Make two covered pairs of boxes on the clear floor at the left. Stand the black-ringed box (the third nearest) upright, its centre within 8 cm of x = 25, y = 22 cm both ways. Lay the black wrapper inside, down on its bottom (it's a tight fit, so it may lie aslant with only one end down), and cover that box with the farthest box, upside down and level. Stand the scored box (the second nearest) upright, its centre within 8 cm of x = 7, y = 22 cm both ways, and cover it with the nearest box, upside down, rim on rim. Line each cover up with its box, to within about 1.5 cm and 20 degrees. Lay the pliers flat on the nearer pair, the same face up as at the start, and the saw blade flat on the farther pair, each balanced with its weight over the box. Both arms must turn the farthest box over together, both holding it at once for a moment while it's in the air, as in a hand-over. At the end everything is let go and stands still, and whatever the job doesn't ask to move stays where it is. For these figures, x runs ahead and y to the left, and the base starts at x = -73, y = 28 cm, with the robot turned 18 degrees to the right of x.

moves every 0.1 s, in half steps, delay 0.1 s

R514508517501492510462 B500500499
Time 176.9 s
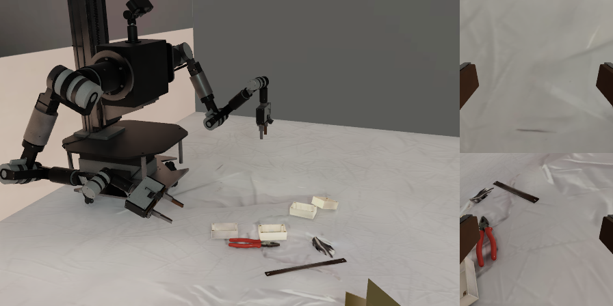C519 R454680600588539472459532415074e309659643 L547677816503600501468502405074e487656844 E500552

R528518533500486521462
R543520547499478530483
R553524559501474535495
R564526565500470540500
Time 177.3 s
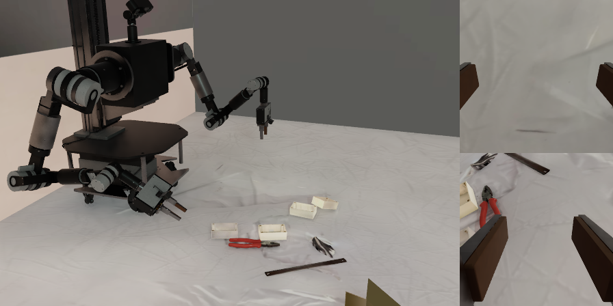C519 R461687610579559486465524409038e324666639 L547677815503600501468502405074e487656844 E500552

R569530574500468544500
R572526577498470545500
R571526580499472547500
R572526584497472547500
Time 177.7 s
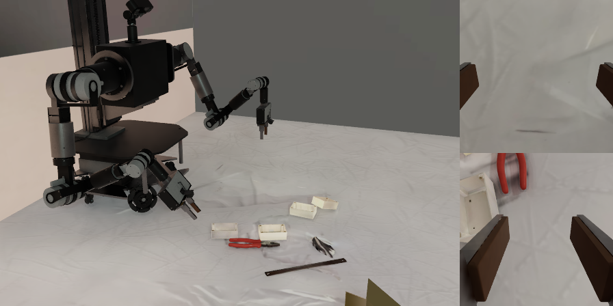C519 R474696627553585501480514403038e360672634 L547677815503600501468502405074e488656844 E500552

R572526586493474549500
R569528587491476549500
R567530587490478547500
R557538576492482540500
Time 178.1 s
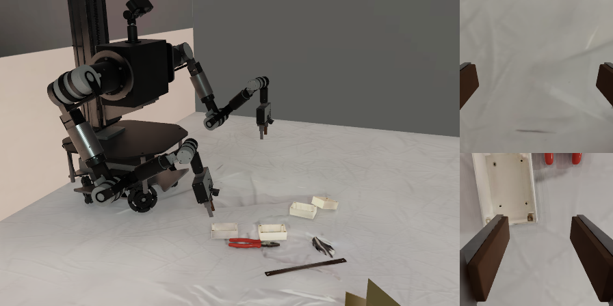C519 R487704645517599502494503400038e396667636 L547677816503600501468502405074e487656844 E500552

R546544563494486533500
R527546537496492520500
R514544517498496507500
R502526506
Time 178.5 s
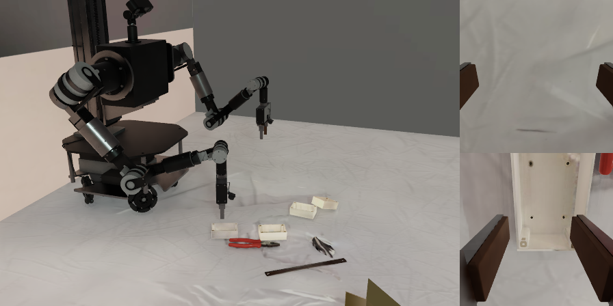C519 R494714654501600500501500400038e412660642 L547677816503600501468502405074e487656844 E500552

R499506503
hold
hold
R494512513
R485524524
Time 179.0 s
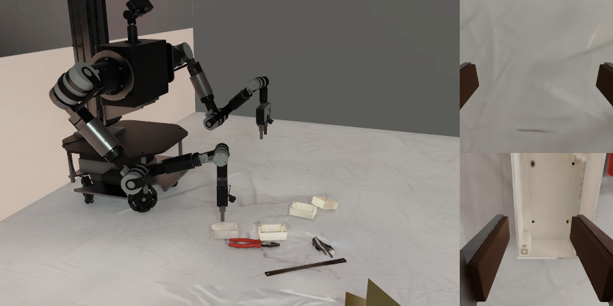C519 R493716655501600500501500400038e412660643 L547677816503600501468502405074e487656844 E500552

R483536525
R487544519
R493540511
R497530503
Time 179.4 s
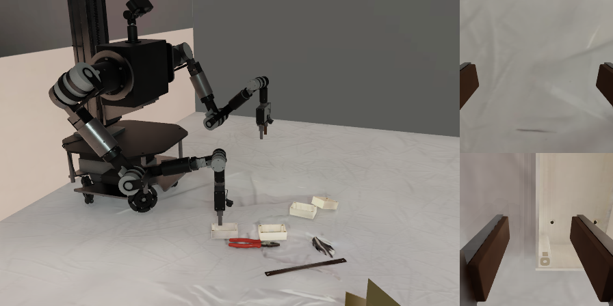C519 R491724659501600500501500400038e408662644 L547677816503600501468502405074e487656844 E500552

R498520501
R498516501e502500487
R500508500e504500486
hold
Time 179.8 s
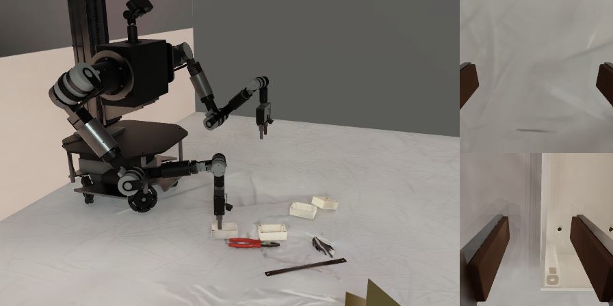C519 R491728659500600500501500400038e408662644 L547677816503600501468502405074e487656844 E500552

hold
hold
R500500500500500500463
R500500500500500500463
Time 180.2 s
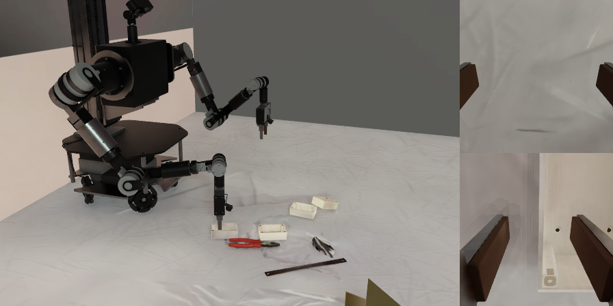C519 R491728659500600500501500400015e408662643 L547677816503600501468502405074e487656844 E500552

R500500500500500500485
hold
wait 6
R500474500
R500448500
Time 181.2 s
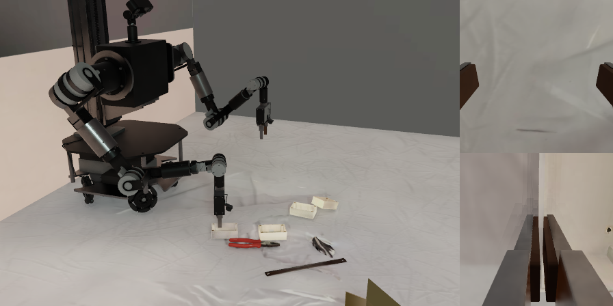C519 R490725659500600500502500400002e408662643 L547677816503600501468502405074e487656844 E500552

R502424508504496494499
R502408514509494489499
R502414518512492484499
R504426524515492481499
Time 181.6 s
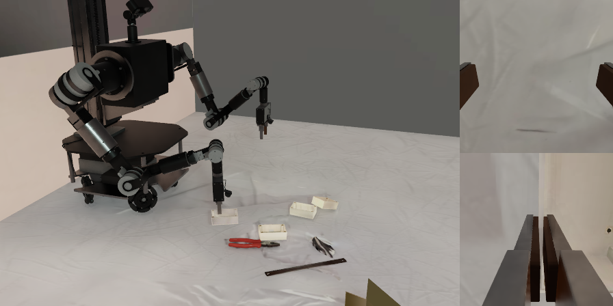C519 R491708662508600506506505400002e408662643 L547677816503600501468502405074e487656844 E500552

R501460515509496489499
R499492503
hold
hold
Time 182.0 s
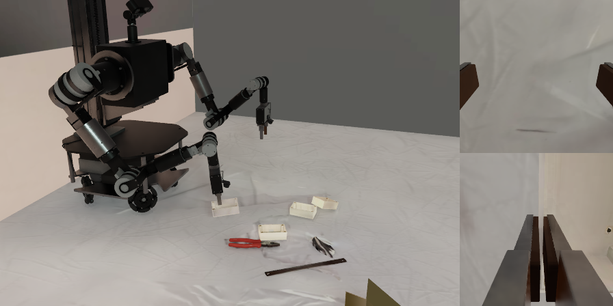C519 R491703663512599510508509401002e404664642 L547677816503600501468502405074e486656844 E500552

hold
R502490512508494491499 L503502476495506491500
R502480525513490481499 L508502453489512485500
R498472534520486472499 L510506427482520476500
R499466542527484466499 L513506410477524469500
R498464547527482462500 L510508396474528466500
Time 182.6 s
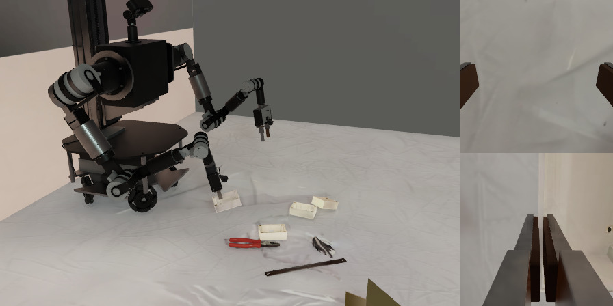C519 R492696671530592527521521404002e395668642 L550678801520597487456497410074e480660844 E500552

R498462551531480458499 L510508383473532462500
R496460552531480460499 L503506386471532461500e425536501
R496460552531480460499 L498504389467532464500e420536507
R496460552531480460499 L491502396466532467500
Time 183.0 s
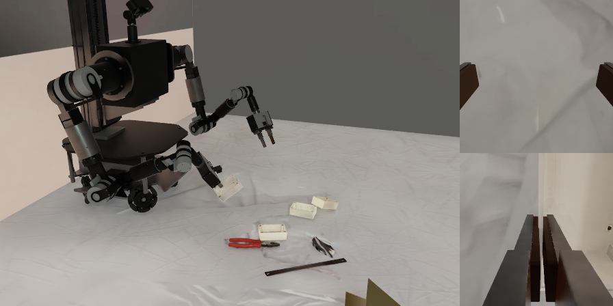C519 R492686683551568552544531416002e379672643 L552678775540581457433494426074e466667846 E500552

R495460550531482460499 L487500401464532468500
R496460552531482460499 L477498411463532472500
R496460552531480460499 L471496419462532474500
R498458551533480458500 L464492428461532477500
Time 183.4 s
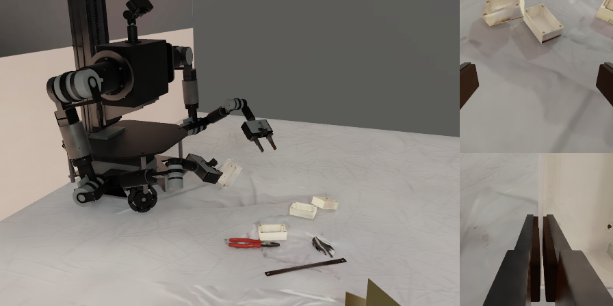C519 R492677694558536573566532432002e369673646 L548676754542554427416493447074e456670854 E500552

R498458553533480460499 L458488436460534481500
R498458553531480460499 L449484447460534486500
R498456553531480458499 L442482458460534488500
R500456551531480460499 L433478469460534492500
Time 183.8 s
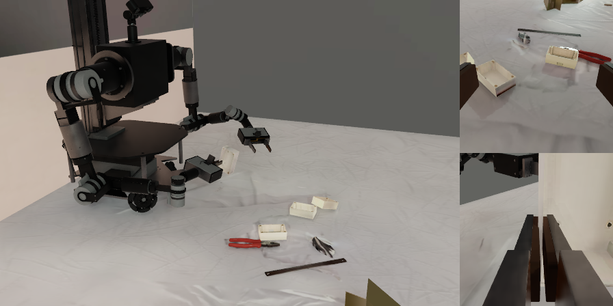C519 R491667706550499586585521451002e371672651 L537671741524522405404492473074e456669866 E500552

R501456548532482462500 L429472477460536494500
R501462542527484466500 L424466481457536497500
R501466535522486472500e558488509 L425460482456534500500
R500474527518490479500e549490501 L427464482458534499500
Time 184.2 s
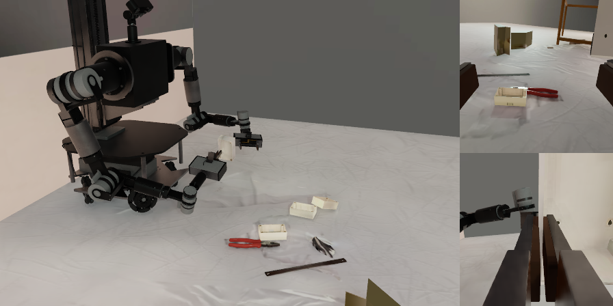C519 R490659715535469589594506465002e381670657 L520665737497491400400492504075e459668865 E500552

R501480523513492483499 L429464481460534498500
R502488512505496490499 L437464474466528498500
R501496504 L443464468470524499500
L461472464481516500500
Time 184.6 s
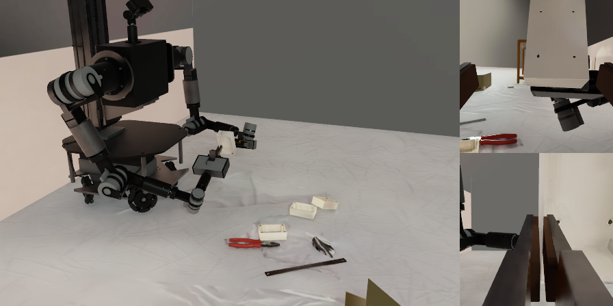C519 R490657718529462588595500469002e387669657 L505658732475465410404498528074e458670851 E500552

L478478463491506499500
L487488479
Re501502489 L496496495
Re501502489
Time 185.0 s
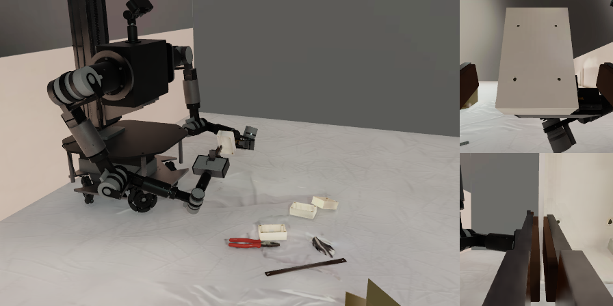C519 R490657718529462588595501469002e387669657 L502655727472462412405499531074e459670845 E500552

hold
hold
hold
hold
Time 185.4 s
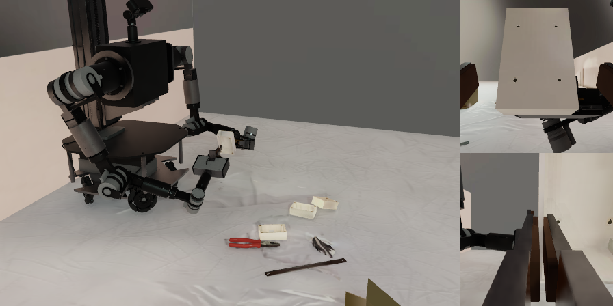C519 R490657718529462588595500469002e387669656 L502655727472462412405499531074e459670845 E500552

hold
hold
hold
L494490483
L489482468
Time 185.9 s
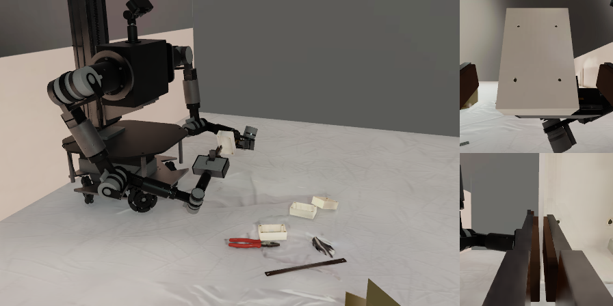C519 R490657718529462588595500469002e387669656 L502654726472462412405499530074e459670843 E500552

L485474452502502499500
L481470443
L481474449
L484480459
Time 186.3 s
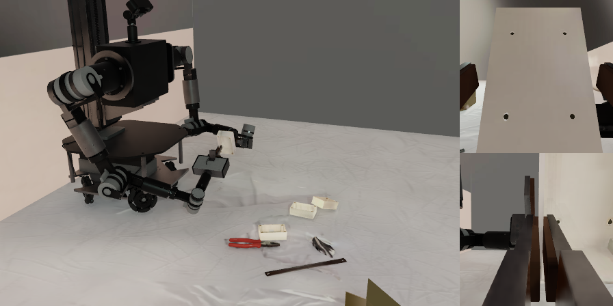C519 R490657718529462588595500469002e387669656 L498649715471463412405500531074e458670838 E500552

L491486471
L493490479
L496494489
L499498496
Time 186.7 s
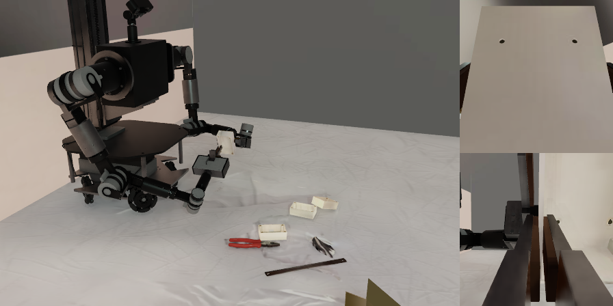C519 R490657718529462588595500469002e387669656 L497647711471463412405500531075e458669834 E500552

hold
hold
hold
L500498500500500500477
L500498500500500500477
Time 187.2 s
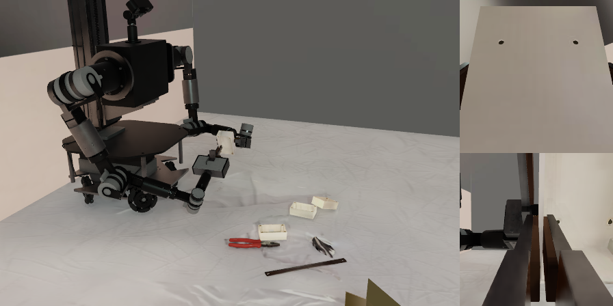C519 R490657718529462588595500469002e387669656 L497647711471463412405500531067e458669834 E500552

L500500500500500500485
L500500500500500500485
L500500500500500500485
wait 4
R500500500500500500535
R500500500500500500535
R500500500500500500518
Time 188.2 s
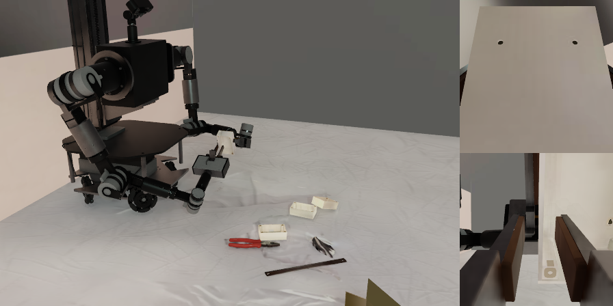C519 R490657718529462588595500469036e387669656 L497647711471463412405500531067e458669834 E500552

hold
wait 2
R494508481
R488516462
R482526439499500503500
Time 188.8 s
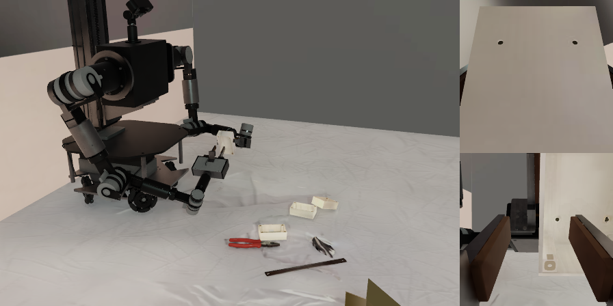C519 R489658714529462588595500469036e385670653 L497647711471463412405500531067e458669835 E500552

R475534424497502505500
R467542406491508518500 L499514511511500496490
R459546393482514529500 L500528519521500493490
R454546397474518536500 L499546530532500489490
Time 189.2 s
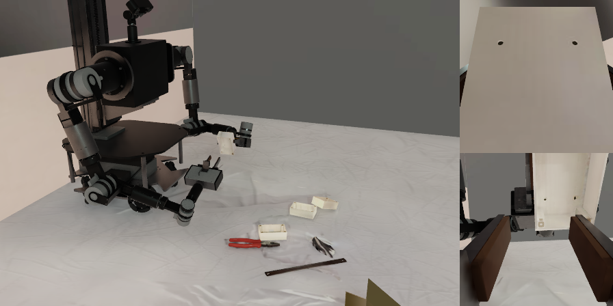C519 R482667694538473588593509463036e373672643 L497650712471471409405499531067e460669840 E500552

R452542404470522543500 L499556536542500486490
R451540409469524546500 L499566542549500484490
R452540410469522546500 L499574549553500481490
R454538412469522546500 L500574551553502481490
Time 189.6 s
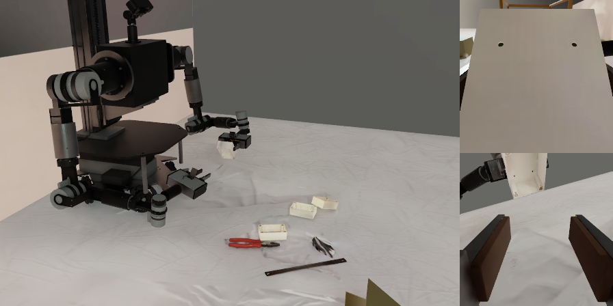C519 R473675674556509582578529444036e350673629 L497664721470508405405499530067e468666856 E500552

R454536412468522544500 L502574550555500482490e563460566
R454536410468522544500 L502572550553500481490e558462548
R456536409468522544500 L501570548553502481490
R456536409468522544500 L503560541545500483490
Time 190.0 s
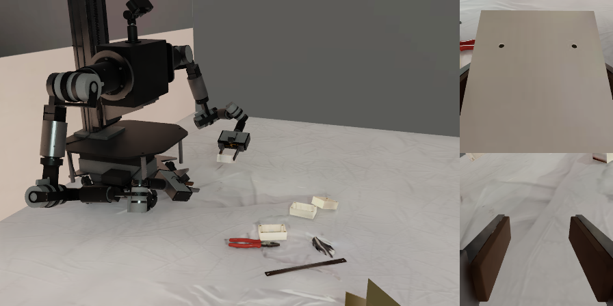C519 R463684655559548566555537425036e339668613 L497681732473550418405499530067e479659867 E500552

R456534409468522544500 L503548535537500486490
R457532407468522544500 L500538527530500490490
R459532406468522544500 L502528520522500491490
R459532408468524544500 L499514511511500496490
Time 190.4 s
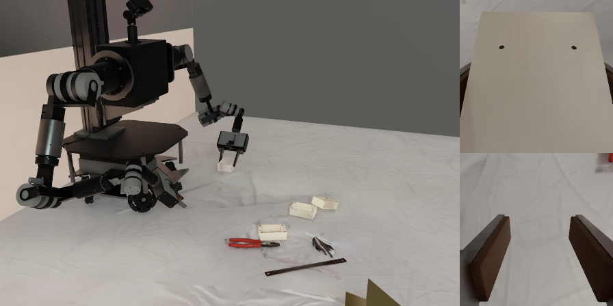C519 R453692635545579541528531409036e342665600 L497690738478570432405500530067e484656866 E500552

R460532410468524544500
R459532412468522544500
R461534412470522543500
R466536423475520538500
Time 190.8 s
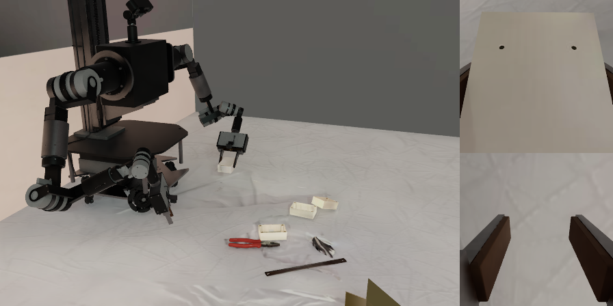C519 R443700616518597514503514401036e353663593 L497690738478571433405500530067e485656865 E500552

R469536432477516533500 Le492506494
R479538454484512522500 Le492506494
R487542473490508514500
R492524488494504508500
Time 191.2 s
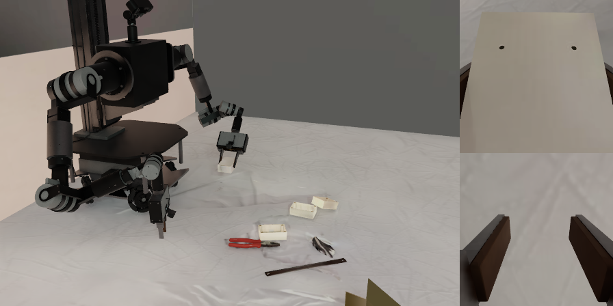C519 R438709605501600500493500400036e360663591 L497690738478571433405499530067e484657865 E500552

R499504498
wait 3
B504503500
B508505501
B513508502
B516510503
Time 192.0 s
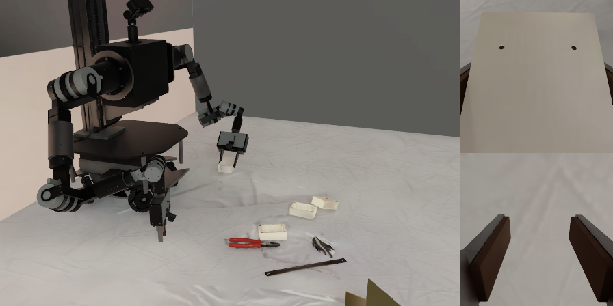C519 R439709605500600500492499400036e362663591 L498690739478571433405499530067e485657865 E500552

B518510503
B518511503
B518511504
B518511504
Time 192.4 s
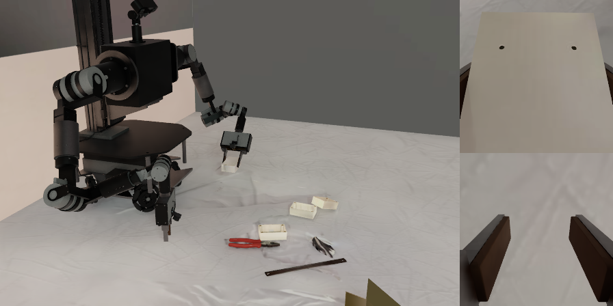C519 R444709606500600500492499400036e367663592 L503690740479571433405499530067e489657867 E500552

B518511504
B518511504
B518510504
B518510504
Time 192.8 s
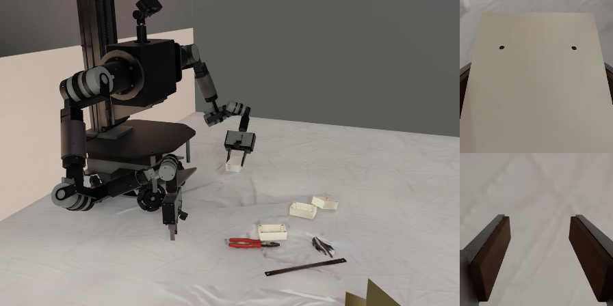C519 R450709608500600500493499400036e373663593 L508690742479571432404499529067e493657869 E500552

B518510504
B517511504
B517511504
B517511504
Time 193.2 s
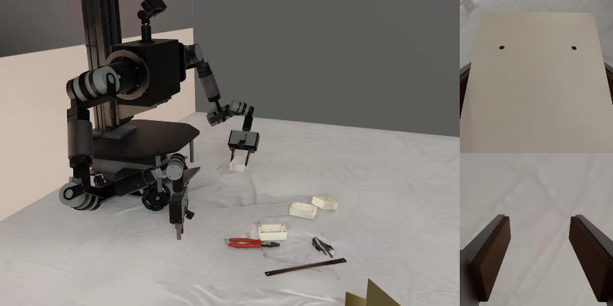C519 R456709610500600499494499400036e379663594 L513690744480571432404499528067e497657871 E500552

B518511504
B518511503
B518511504
B518511504
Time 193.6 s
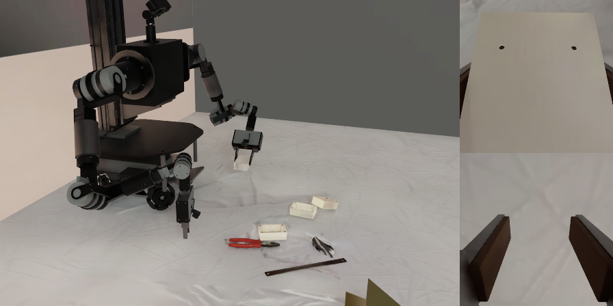C519 R462709611500600499494499400036e384663595 L517690746480571432404499528067e501657873 E500552

B518511504
B518510504
B518510503
B518510504
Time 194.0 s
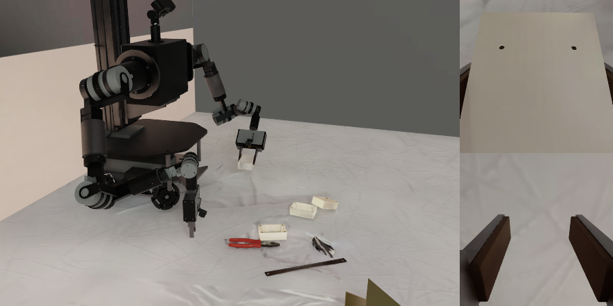C519 R467709613500600499495499400036e390663597 L522690748480571432404499527067e505657874 E500552

B518511504
B518511504
B518511504
B518511504
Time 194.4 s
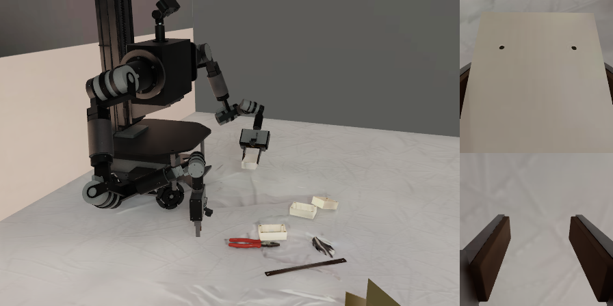C519 R473709615500600499496499400036e396663598 L527690750481571432404499526067e509657876 E500552

B518511504
B518511504
B518511504
B518511503
